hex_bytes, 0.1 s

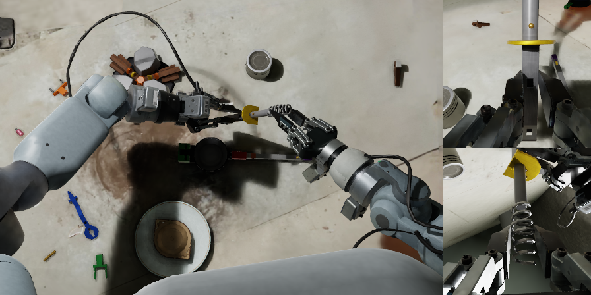R 115 972 275, -64 35 69, -76 -43 -49, 25. L 42 1068 292, 92 39 0, -5 11 -99, 15. Camera 1204, 0 98 20, 100 0 0

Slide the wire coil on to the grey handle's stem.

8147FC80D800800800FFF800800800800800800FFF
